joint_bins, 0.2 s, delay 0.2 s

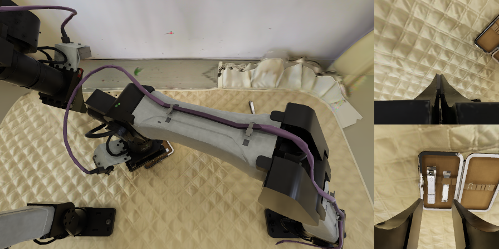R joints 65 132 114 -66 -13 -59, 190 109 57, -15 21 -97, 82 57 0, 38. L joints -1 84 74 -63 9 15, 282 287 153, 28 -16 -95, -31 -95 7, 0. Camera 57 -3 547, 41 2 -91, 0 -100 -2

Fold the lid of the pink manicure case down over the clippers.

120 138 129 152 123 124 111 128 128 128 128 128 128 0
